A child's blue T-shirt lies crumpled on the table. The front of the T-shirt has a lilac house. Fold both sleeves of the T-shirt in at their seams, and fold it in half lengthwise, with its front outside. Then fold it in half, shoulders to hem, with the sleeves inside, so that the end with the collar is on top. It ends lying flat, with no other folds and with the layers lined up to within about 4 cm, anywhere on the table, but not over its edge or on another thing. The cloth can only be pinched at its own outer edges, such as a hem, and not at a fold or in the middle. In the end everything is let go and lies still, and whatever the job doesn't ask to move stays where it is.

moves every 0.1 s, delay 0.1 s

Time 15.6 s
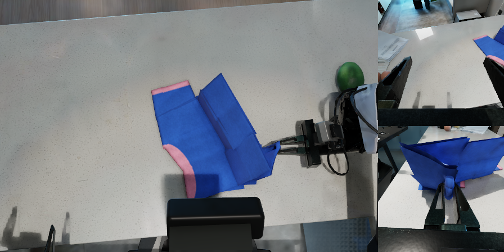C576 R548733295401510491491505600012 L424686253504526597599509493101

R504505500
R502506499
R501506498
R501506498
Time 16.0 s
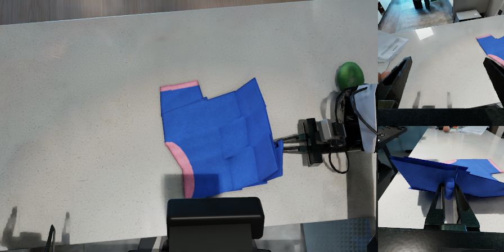C576 R549733296401509491492506599012 L424686253504526597599509493101

R501506498
R501506498
R501506498
R501506498
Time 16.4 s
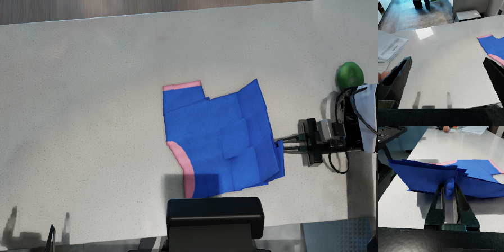C576 R549733296401509491492506599012 L424686253504526597599509493101

R501505498
R501505498
R501505498
R501505498
R501505498
R501505498500501500519
R501505498500501500519
R501504499499500500515
R501504499
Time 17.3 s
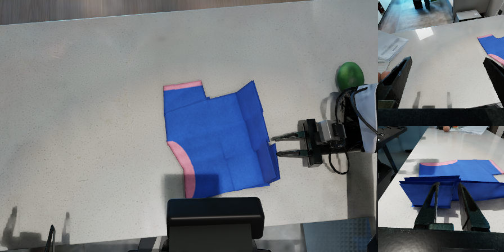C576 R549733295401510491492506600029 L424686253504526597599509493101

R501504499
R501504499
R501504499
R512506499502500493500
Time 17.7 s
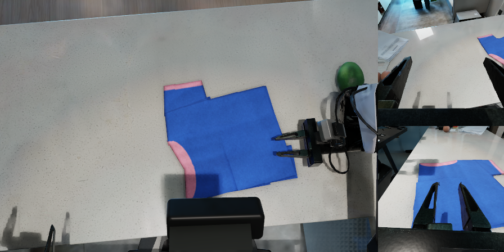C576 R549733296401509491492506599030 L424686253504526597599509493101

R523508500505500485500
R533499505511500481500
R534483507511499481500
R518481512509499486500 L501497514496500498460
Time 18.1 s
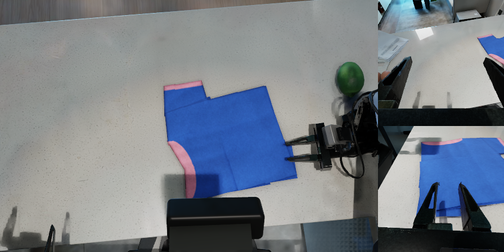C576 R560738295406533491492503600030 L424686253504526597599509493101

R502486514507500490500 L502494529492500495460
R491490514506499491500 L502501537488500494460
R488490514506498491500 L503505537487500495462
R488489515507497491500 L503507537487499495475
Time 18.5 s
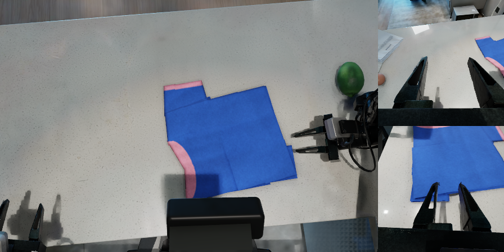C576 R561738300412546494493500600030 L425685265505536593600501494041

R489489516507497490500 L510510536488501494490
R488490516506498489500 L515515535487503494500
R488489517507498490500 L511518534486501495500
R491487512506498495500 L507510521492500497500
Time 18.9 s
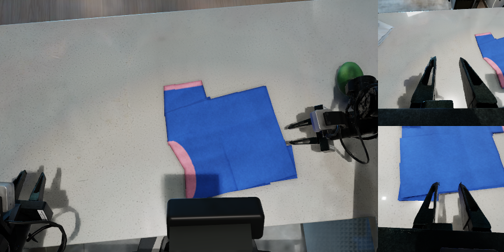C576 R558739305420560495491496600030 L428690279509551585600492494031

R491488511505498494500 L508511519493500498500
R490491515505499490500 L512515524491500497500
R487488518507498490500 L515522530487500496500
R490486512506498495500 L509514519492500498500
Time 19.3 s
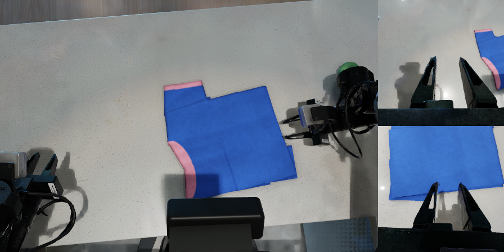C576 R555739309428569496490494599030 L432695288511561579599487496031

R491487512505498495500 L510515516492500499500
R491490515505498491500 L515519519489499498500
R487488518506498490500 L519525525486500498500
R489488511505498494500 L513517516491501499500
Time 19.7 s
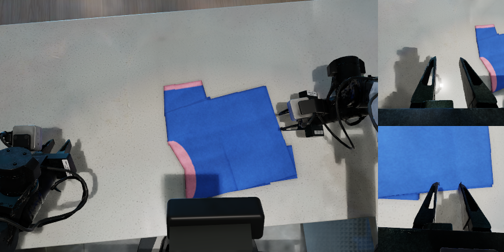C576 R553740314436577499487490599030 L437702295512571569599484499031

R490488510504498495500 L514516514492500500500
R491489514505499492500 L518519516490499499500
R488488517506498490500 L523525520487500499500
R489487511504498494500 L515518513491500500500
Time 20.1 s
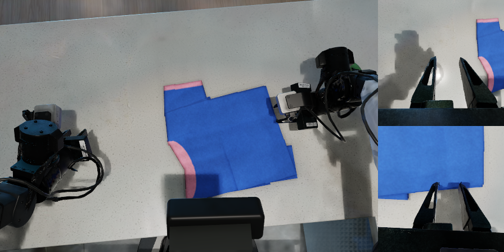C576 R551739319446584503485487598030 L443710301512580559598483503031

R489488510504498495500 L516517512492500501500
R490490512504499492500 L521520513490499501500
R488489515505499490500 L527526516488500501500
R489488511504498494500 L518519510491501501500
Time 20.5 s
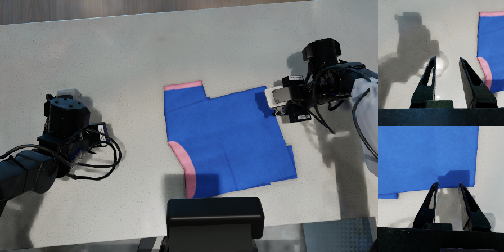C576 R549740323456590506483485597030 L450718306511587548599484507031

R489488510504498495500 L519516509492500502500
R491490513504499492500 L523518510490499503500
R488490515505499491500 L530524512489500503500
R489489510504498494500 L520519507492500503500
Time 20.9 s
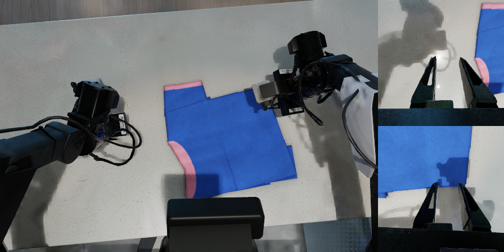C576 R546740328466594509480484597030 L458725310507593536599489510031

R490490509504498494500 L521516506493501503500
R491491512504499492500 L526517506491500504500
R488491514505498491500 L532521508490500505500
R489490509504498495500 L522518504492501504500
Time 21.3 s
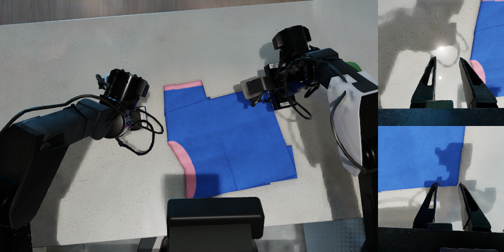C576 R544741332478597512477482596030 L467732312502597525599495512031

R490491508504499495500 L523515504493501504500
R493492509504499493500 L524514504493500505500
R491493509503498494500 L528515504494501505500
R491493507503499495500 L522516501494501504500
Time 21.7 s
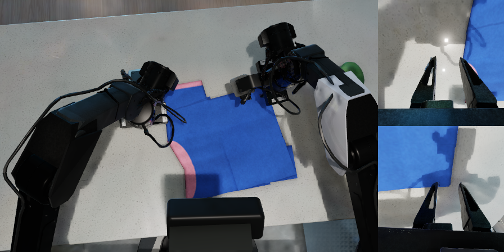C576 R542743335486598515474482595030 L475737313495599515599503511031

R494491505503499497500 L515510502496501502500
R494489504502499498500 L511508502497500502500
R495489504502499498500 L510506501498500502500
R495490504503499499500 L510506501499500502500
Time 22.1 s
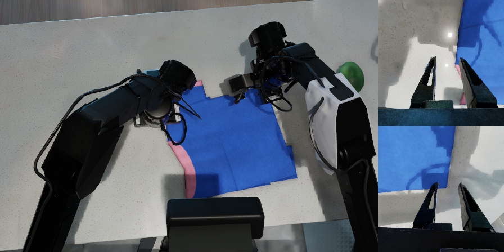C576 R541744337491598517473481594030 L480741314492599511599506511031

R495490502502499499500 L508507499498500502500
R496488503502499499500 L507506500498501502500
R495489503502499499500 L507505500
R496489503502499498500 L508506500499500502500
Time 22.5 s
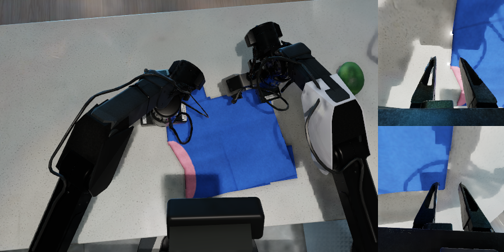C576 R541745338493598518472481594030 L482743314490599509599509510031

R496488502 L507505499
R496488502 L505504500
R497487501
R497486501
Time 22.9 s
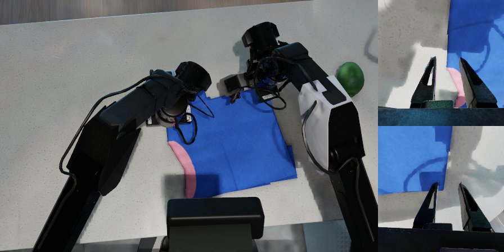C576 R540745338494598518472481594030 L484744314489599508599511510031

R497486501
R497486501
R497487501
R497486501
R497486501
R497486500
R497487501
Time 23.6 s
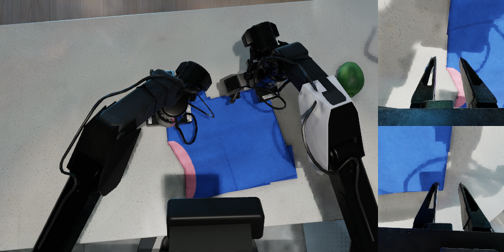C576 R540745338494598518472481594030 L484744314489599508599511510031

R497486501
R497486501
R497487501
R496490499 L501507498
R495493498503500501500 L502513496
R495492497 L502513495
R496492497 L501512496
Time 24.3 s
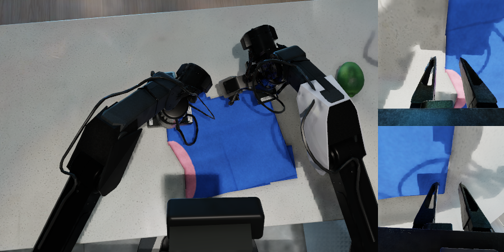C576 R540749336495598517472482594030 L485747313489599508599510511031

R496489500 L501510497
R496489502 L501510498
R496491500 L501510497
R496491500 L501509498
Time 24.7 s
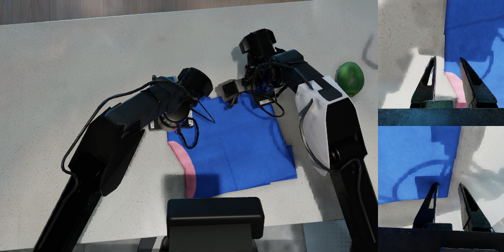C576 R539750337494598519472480594030 L485750313489599508599510511031

R496492500 L500509498
R497493501 L500509499
R497490502 L500507499
R497488502 L499504500
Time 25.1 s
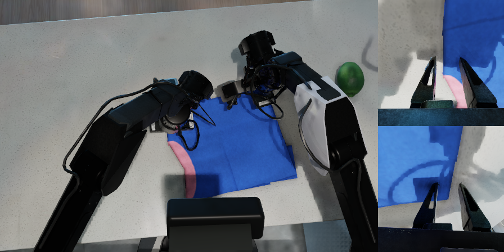C576 R539751337494598519472480594030 L485752313489599508599510511031

R497488502 L499504500
R497488502 L499504500
R497488502 L499504499
R497488502 L499504499
R497488502 L499504500
R497488502 L499504500
R497488501 L500504499
R497488501 L500504499
R497488502 L499504500
R497488502 L499504500
R498489501 L499504499
R498489500 L499504499
R498489500 L499504500
R497488502 L499504500
R497488502502499500470 L499504500499500500469
R497488502502499500470 L499504499499500500469
R497488501501499501484 L499505498498500501483
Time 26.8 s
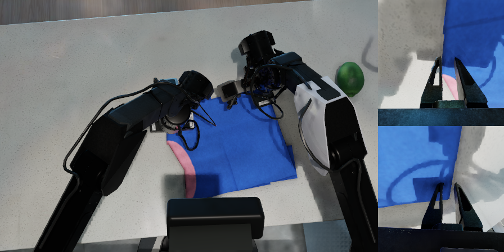C576 R539751337494598520472479594012 L486752312489599508599510511012

R497487501501499501489 L499504499499500501489
R497487501501500501489 L499504499499500500489
R497487502502500500489 L500503499499500500489
R497487502 L499503500
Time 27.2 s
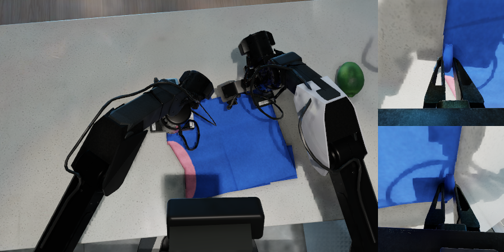C576 R539751337494598520472479594012 L486752312488599508599511510012

R497487501 L499504499
R497487501 L499504499
R497487501 L499504499
R497486501 L499504499
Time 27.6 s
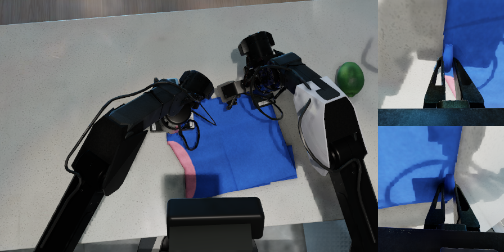C576 R539751337495598520472479594012 L486752312488599508599511510012

R497486501 L499504499
R497487501 L499503499
R497487501 L499503499
R497487501 L499503499
R497486501 L499503499
R497486501 L500502500
R497487501 L500502500
R497487501 L499502500
R497486501 L499503499
R497486501 L500502499
R497486501 L500502500
R497487501 L500502500
R497487501 L500502500
R496483502502499501490 L499500501504501499490
R495480503503499502490 L498498502508502498490
